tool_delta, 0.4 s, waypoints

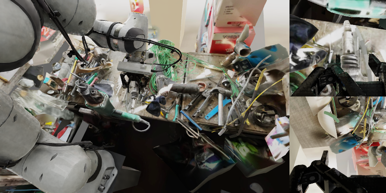R 431 307 162, 15 87 46, -94 -1 33, 88. L -151 622 380, -23 86 -45, -97 -19 12, 52. Camera 700, -13 87 48, 99 15 0

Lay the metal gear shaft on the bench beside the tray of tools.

L507496559500500500499
